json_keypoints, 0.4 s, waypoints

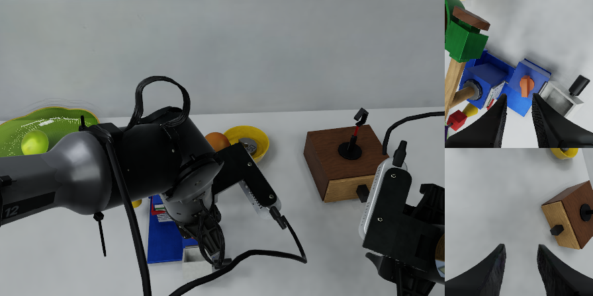R 244 -172 112, 59 16 -79, 77 -38 50, 34. L 303 69 100, 34 2 -94, -82 -48 -31, 25. Camera 8 25 540, 69 0 -72, -3 -100 -3
{"right": {"points": [173.0, -191.2, 206.6, 223.3, -161.4, 98.4, 265.0, -182.0, 125.5]}, "left": {"points": [261.7, 66.3, 212.8, 284.0, 58.3, 93.0, 321.3, 80.2, 107.1]}}

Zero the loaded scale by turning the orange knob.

{"right": {"points": [173.0, -191.3, 206.6, 222.3, -161.0, 97.7, 266.0, -182.5, 126.1]}, "left": {"points": [260.6, 66.8, 209.9, 281.8, 59.2, 89.8, 319.1, 81.3, 103.6]}}
